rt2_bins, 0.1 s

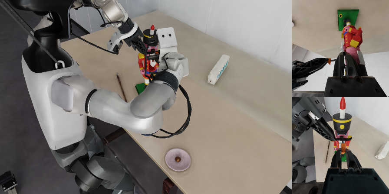R 313 -57 223, 28 85 -44, 95 -31 1, 10. L 298 7 216, 48 -16 -86, 32 95 0, 6. Camera -66 -547 624, 40 61 -69, 83 -56 0

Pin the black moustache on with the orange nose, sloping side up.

0 128 128 128 128 128 128 255 128 129 128 128 128 128 255
